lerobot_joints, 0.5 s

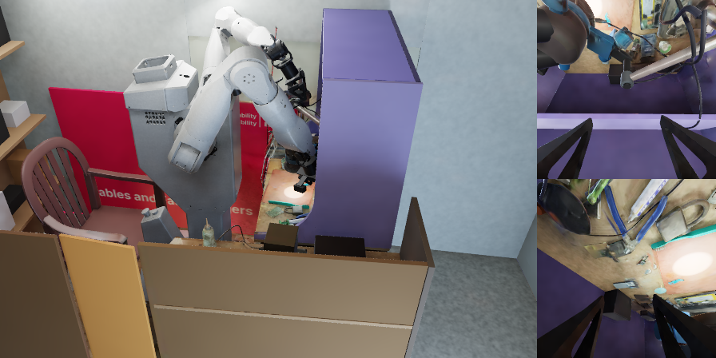R joints 27 -168 -19 129 51 9 -2, 464 -63 151, 30 27 -91, -84 54 -11, 62. L joints 5 120 31 -137 7 -28 67, 387 216 409, 54 -2 -84, 0 100 -2, 89. Camera 433 -1598 1219, -9 82 -56, 99 11 0
{"right_j1.pos": 27.4, "right_j2.pos": -168.3, "right_j3.pos": -19.4, "right_j4.pos": 128.5, "right_j5.pos": 51.0, "right_j6.pos": 8.9, "right_j7.pos": -1.8, "right_grip.pos": 69, "left_j1.pos": 5.2, "left_j2.pos": 120.5, "left_j3.pos": 31.1, "left_j4.pos": -137.1, "left_j5.pos": 7.2, "left_j6.pos": -28.3, "left_j7.pos": 66.6, "left_grip.pos": 99}

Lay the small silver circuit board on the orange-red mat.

{"right_j1.pos": 35.8, "right_j2.pos": -178.6, "right_j3.pos": -17.8, "right_j4.pos": 118.7, "right_j5.pos": 71.0, "right_j6.pos": -2.1, "right_j7.pos": -16.1, "right_grip.pos": 69, "left_j1.pos": 5.2, "left_j2.pos": 120.5, "left_j3.pos": 31.1, "left_j4.pos": -137.1, "left_j5.pos": 7.2, "left_j6.pos": -28.3, "left_j7.pos": 66.6, "left_grip.pos": 99}
